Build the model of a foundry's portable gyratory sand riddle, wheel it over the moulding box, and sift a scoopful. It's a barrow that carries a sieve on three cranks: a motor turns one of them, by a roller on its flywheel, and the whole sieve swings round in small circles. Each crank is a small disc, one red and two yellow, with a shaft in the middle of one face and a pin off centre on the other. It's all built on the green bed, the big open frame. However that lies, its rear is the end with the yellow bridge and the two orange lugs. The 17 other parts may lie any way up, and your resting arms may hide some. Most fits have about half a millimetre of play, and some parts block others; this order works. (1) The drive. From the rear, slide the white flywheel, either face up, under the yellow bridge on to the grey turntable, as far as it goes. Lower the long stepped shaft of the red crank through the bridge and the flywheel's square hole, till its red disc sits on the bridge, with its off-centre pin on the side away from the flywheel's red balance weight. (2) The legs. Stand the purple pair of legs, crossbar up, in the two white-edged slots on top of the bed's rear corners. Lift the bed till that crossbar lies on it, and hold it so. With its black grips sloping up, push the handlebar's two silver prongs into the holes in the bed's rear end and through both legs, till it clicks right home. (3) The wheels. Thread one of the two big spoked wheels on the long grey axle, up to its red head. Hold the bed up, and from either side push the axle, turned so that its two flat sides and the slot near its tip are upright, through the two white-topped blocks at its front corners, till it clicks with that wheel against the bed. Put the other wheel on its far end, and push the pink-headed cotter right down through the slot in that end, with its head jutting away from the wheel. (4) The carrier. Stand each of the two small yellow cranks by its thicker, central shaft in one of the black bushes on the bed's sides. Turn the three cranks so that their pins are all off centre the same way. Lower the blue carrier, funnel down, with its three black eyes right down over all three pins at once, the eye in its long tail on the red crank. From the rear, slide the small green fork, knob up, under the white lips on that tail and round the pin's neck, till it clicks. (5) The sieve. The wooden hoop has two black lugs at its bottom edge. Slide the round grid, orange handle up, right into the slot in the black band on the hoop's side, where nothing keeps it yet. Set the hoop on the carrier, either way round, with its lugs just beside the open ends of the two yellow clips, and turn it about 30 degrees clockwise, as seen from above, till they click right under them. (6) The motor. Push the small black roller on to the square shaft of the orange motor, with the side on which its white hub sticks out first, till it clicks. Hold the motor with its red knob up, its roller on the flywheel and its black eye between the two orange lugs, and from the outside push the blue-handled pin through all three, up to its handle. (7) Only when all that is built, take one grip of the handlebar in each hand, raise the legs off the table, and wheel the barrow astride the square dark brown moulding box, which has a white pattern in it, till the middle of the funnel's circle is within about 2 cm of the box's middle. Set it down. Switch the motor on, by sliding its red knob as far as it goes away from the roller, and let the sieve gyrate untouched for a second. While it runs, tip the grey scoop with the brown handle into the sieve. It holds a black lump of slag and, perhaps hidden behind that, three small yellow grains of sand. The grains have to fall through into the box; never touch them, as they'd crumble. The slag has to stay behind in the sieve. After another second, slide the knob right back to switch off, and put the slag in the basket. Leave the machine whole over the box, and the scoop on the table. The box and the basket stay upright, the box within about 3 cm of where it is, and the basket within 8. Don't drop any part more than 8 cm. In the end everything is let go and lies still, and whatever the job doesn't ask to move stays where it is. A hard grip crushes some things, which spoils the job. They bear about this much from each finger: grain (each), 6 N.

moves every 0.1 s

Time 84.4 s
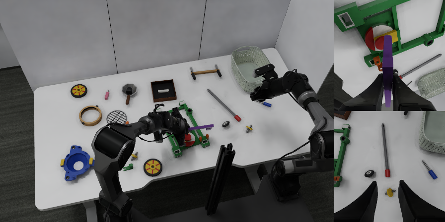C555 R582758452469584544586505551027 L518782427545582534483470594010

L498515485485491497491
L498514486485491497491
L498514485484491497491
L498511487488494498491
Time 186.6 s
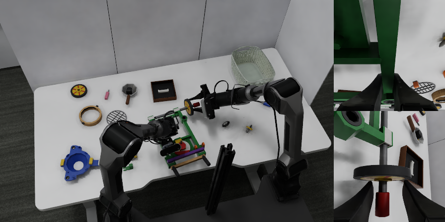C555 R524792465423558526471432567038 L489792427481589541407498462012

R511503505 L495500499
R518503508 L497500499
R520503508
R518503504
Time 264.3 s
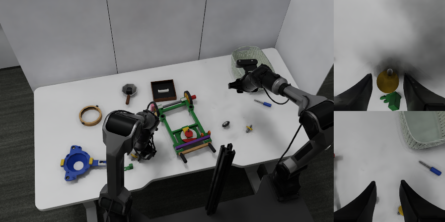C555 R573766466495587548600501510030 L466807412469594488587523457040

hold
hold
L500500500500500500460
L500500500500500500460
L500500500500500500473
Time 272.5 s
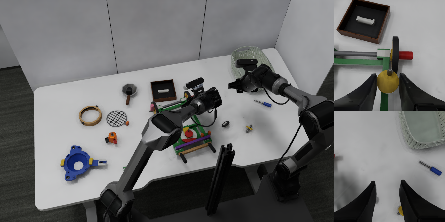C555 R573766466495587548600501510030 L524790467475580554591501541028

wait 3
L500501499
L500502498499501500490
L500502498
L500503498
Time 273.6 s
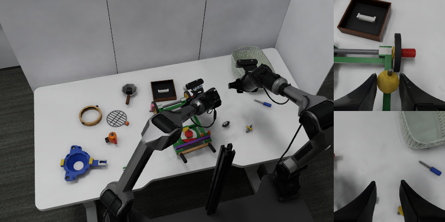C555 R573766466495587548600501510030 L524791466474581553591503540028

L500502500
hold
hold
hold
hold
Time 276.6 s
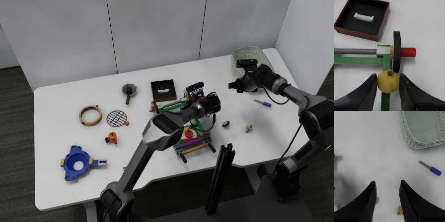C555 R573766466495587548600501510030 L524795466474578557592502539028

L502509497508500502490
L501507498505500501490
L501504499
hold
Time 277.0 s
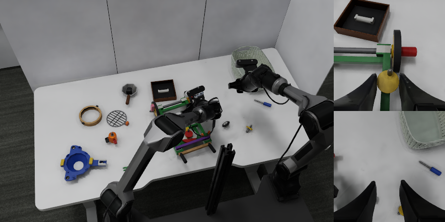C555 R573766466495587548600501510030 L524797466472574562592501540028

hold
L501501499
L501501499
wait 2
L501500499499500500520
L501500499499500500520
L502496495500500500515
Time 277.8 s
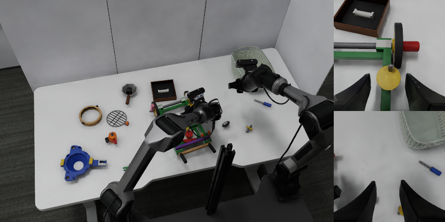C555 R573766466495587548600501510030 L524800465472575560592503539045

L504483494
L508468489503500499500
L510457484503499498500
L506463488503498499500
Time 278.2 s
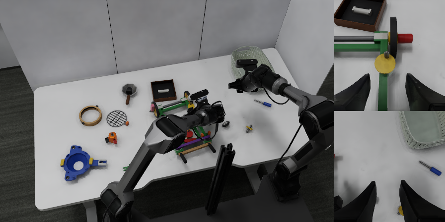C555 R573766466495587548600501510030 L528796460474575560593502537046

L501473495502498499500
L497481501502498500500
L495483503502498500500
L495483504503498499500
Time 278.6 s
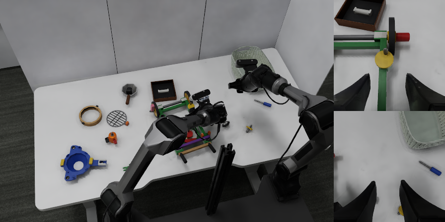C555 R573766466495587548600501510030 L529794459474575560593502537046

L496483504503498499500
L496486504502498499500
L497491503
L498494503
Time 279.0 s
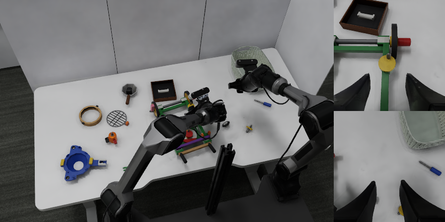C555 R573766466495587548600501510030 L527791459473575561592502539046

L500496503
L501497502
L501499501
hold
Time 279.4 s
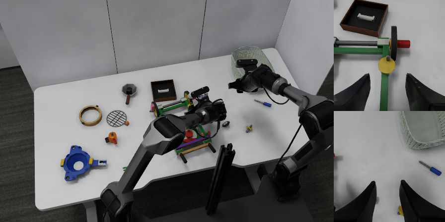C555 R573766466495587548600501510030 L527790459473574561592501539046

hold
R503506497496502502500 L486496498499500500500
R506512493492505504500 L472491495498500500500
R508516489489507505500 L463489492496500499500
R506515489491505503500 L473494495497500499500
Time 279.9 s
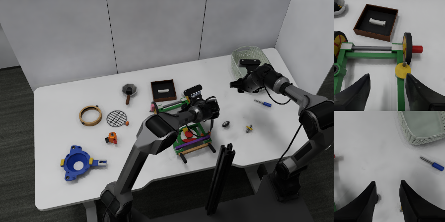C555 R574767466493589546600506505030 L520786458472575560592502540046

R507518487489505503506 L474495494497501498500
R509522485487506503506 L472496492496501498500
R511526483485507504500 L466494490495501498500
R508522485488505502500 L477497493496501498500
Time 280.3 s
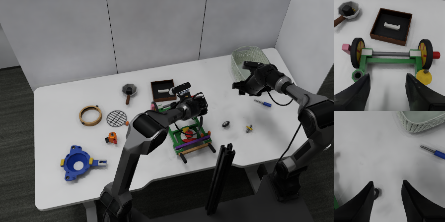C555 R576771463490592537599512496036 L508782456473577557591502541046

R508521484488504502500 L476497493496501498500
R508522483487505503500 L471496491496501498500
R510525482485507504500 L465494489495501498500
R507521484487505503500 L476496492496501498500
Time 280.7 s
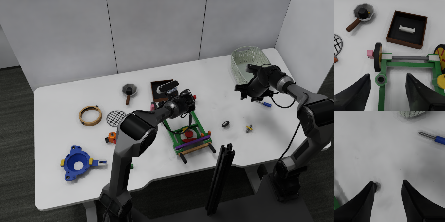C555 R579776460488595529598516488036 L497778454472580554591503541046

R507520484487504503507 L476496493496501498500
R508521483487505504507 L472496491496501498500
R509524481485506505500 L466494490496501498500
R506520483488504503500 L476497493497500498500
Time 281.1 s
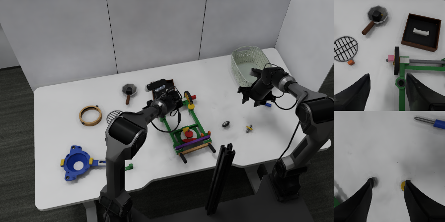C555 R581780457485597520596519480042 L486775452473582551591504542046

R506519483487504503500 L476497493496501498500
R507520482486506504500 L473495492496501498500
R508523480485507505500 L467493490495502498500
R505519482488504504500 L477497493497501498500
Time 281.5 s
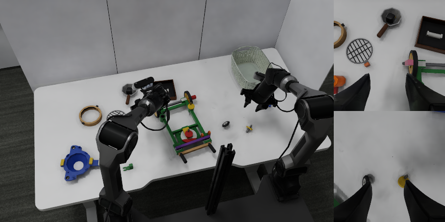C555 R584784455482598512593521471042 L475771449473584547590505542046

R505518482487504504500 L477497493497501497500
R506519481486505505500 L474496492496501497500
R507521480485506506500 L470494492496501497500
R505517482488504505500 L477496494497501498500
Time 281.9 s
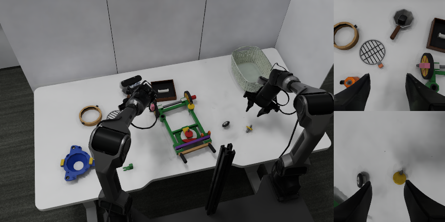C555 R586788452478597505590522463042 L467769447475586545590505543046

R503515483489503504500 L481498495497501498500
R502514484490503504500 L483499495497501498500
R502513484490503504500 L485499494497501498500
R501512484490502503500 L487499495
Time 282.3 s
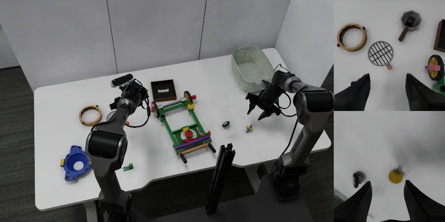C555 R588792450474597499587523457042 L459766446476587543591504542046

R501510485491502503500 L490500495
R500509486492501503500 L492502496
R500509486492501503500 L493503496498500499500
R499509486492501502500 L493503496
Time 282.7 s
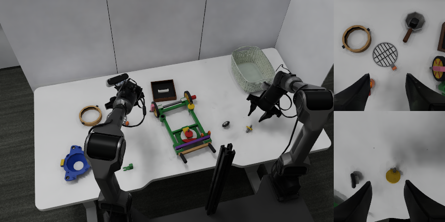C555 R588793449472596496586523454042 L456765445476587542591505542046

R499508486492501502500 L494503496497500499500
R500508486493501502500 L494502496
R499507487493501502500 L497502497
R498506488494500502500
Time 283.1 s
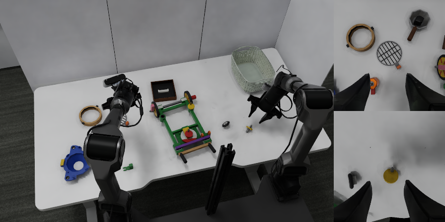C555 R589794449472596495585523452042 L453765444476588540591506541046

R498505489494499502500 L502502500
R498504489495499502500 L502502501
R498504489495499502500 L502501501
R498504490495499501500 L502501501
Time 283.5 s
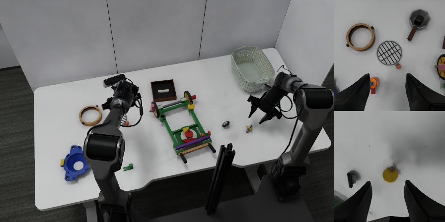C555 R589795448471595493585523452042 L453765444476589540591506542046

R498504491496499501500
R499503494
R499501497
hold
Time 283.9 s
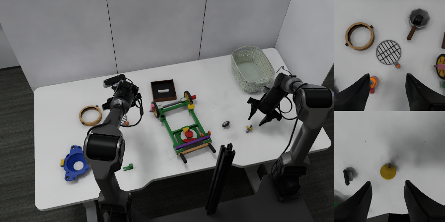C555 R589795446470595490585522452042 L453765444477589540591505542046

hold
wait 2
R496510499500501500500
R492520498500501501500
R491525498
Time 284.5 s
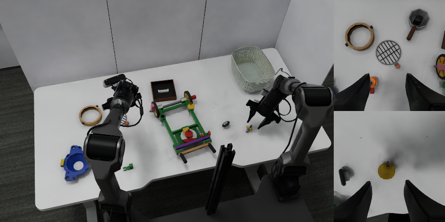C555 R587799444469594487584521451042 L454765444477589540591505542046

R491526502
R493520504
R495515504
R497510503
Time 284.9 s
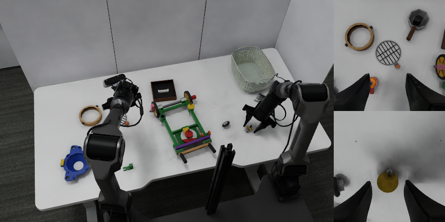C555 R585805444469594488584522451042 L454765444477589540591505542046

R498508503
R499505504
R500503504
R500502503
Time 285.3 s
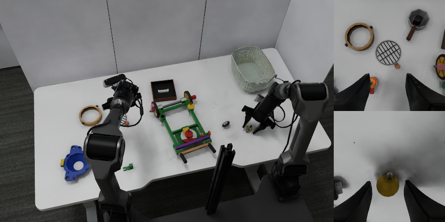C555 R584807444469594489584522451042 L454765444477589540591505542046

R500501503
R500501503
R500501503
R500501503
R500501502501501500495
R500500501500500500495
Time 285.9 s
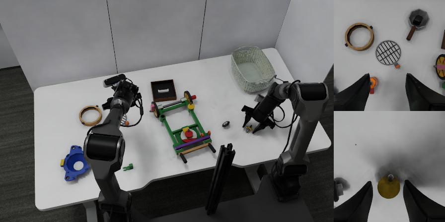C555 R584807444469595490584522451039 L454765444477589540591505542046

hold
hold
hold
hold
R500500500500500500462
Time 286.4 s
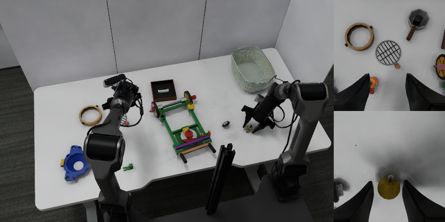C555 R584807444469595490584522451033 L454765444477589540591505542046

R500500500500500500462
R500500500500500500473
R500500500500500500473
R500500500500500500473
R500491500
R500482500
R500475500
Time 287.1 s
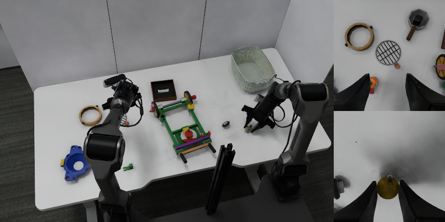C555 R584805444468594489584522450028 L454765444477589540591505542046

R501470502
R501478502
R501486502
R501493502
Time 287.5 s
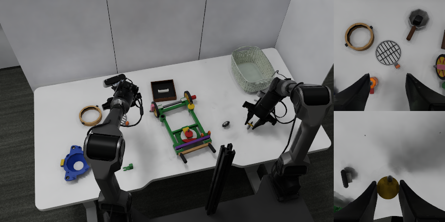C555 R584800444468594489584522450028 L454765444477589540591505542046

R501494502
R501494502
R501494502
R501496502
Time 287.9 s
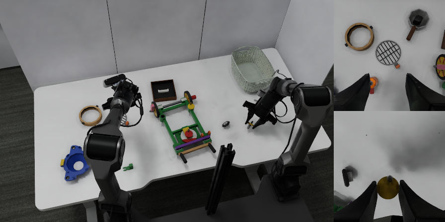C555 R584799444469594489584522450028 L454765444477589540591505542046

R500497502
R500499501
hold
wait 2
R500485500507500500490 L490499488501500499500
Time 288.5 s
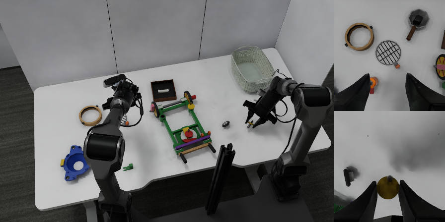C555 R584798445469595491584523451028 L453765444477589540591505542046

R500470501513500500490 L480497477
R500470500513500501490 L480497475502500499500
R496473498513499500490 L479496472
R492474497513499500490 L476496470502501499500
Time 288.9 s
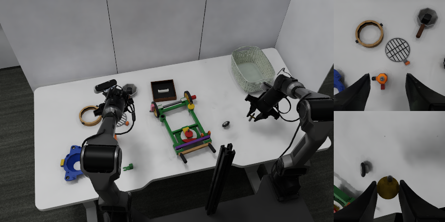C555 R583787446468595506584531456028 L446764436477588542591503542046

R492479498511499500490 L480496474
R482485501511497498490 L479496472502501499500
R473490503512495497490 L477496470
R474493503511495497490 L481497473502501499500
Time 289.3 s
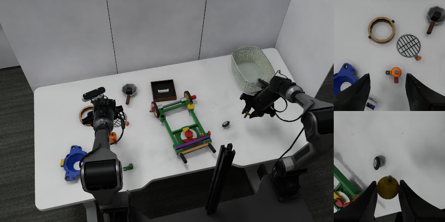C555 R576780445469594516587535465028 L438762427479588543590501543046

R471497505511495497490 L490499484
R466501505511494496490 L497500493
R461502507511493495490 L500500497
R459502508511493495490 L501500497
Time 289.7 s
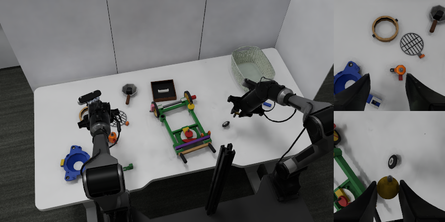C555 R565780445472593523592533477028 L436762425479587544591500542046

R457503509511493495490 L501501497
R456502510511493496490 L501501497
R455502511511492496490
R454502510511492496490
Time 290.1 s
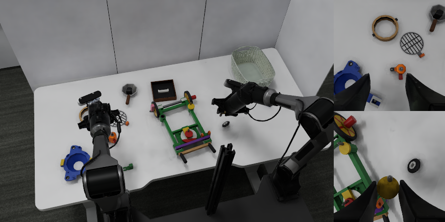C555 R553780446475592530595529488028 L436762424480587544591500542046

R454502510511491496490
R454502509511491497490
R453502509510491497490
R453502508510491497490
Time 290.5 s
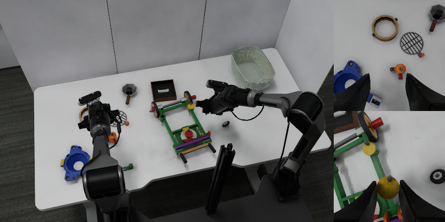C555 R537780449477589539597524502028 L437762424480587544591500542046

R453502507510491496490
R454503506510491495490
R455504505510491495490
R457505505509491494490
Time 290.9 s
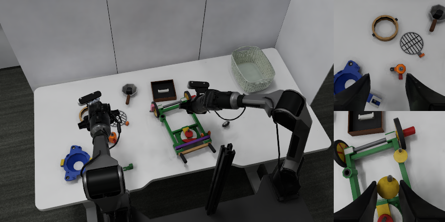C555 R523780451476585546597520514028 L437762424480587544591500542046

R457505505509491494490
R457505505509491494490
R458506504509491494490
R462507504509492494490
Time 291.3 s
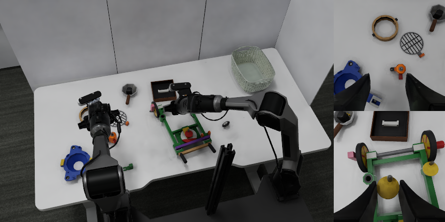C555 R508780452475581552596513526028 L437762424480587544591500542046

R468507503508493495490
R474507503506494495490
R482507503504495496490
R487510502503497497490
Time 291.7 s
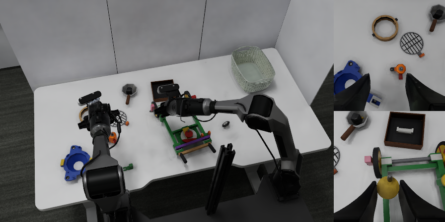C555 R498781453474578557594507533028 L437762424480587544591500542046

R491514502502497497490
R493515501502498498490
R494514501501498498490
R493513501
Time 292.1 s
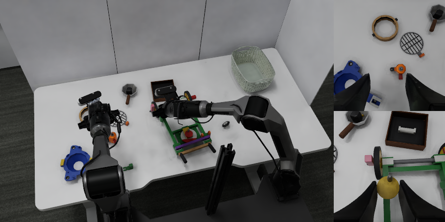C555 R496784454476578558594504534028 L437762424480587544591500542046

R493513500501498499490
R493512500
R493511500501497499490
R494508500
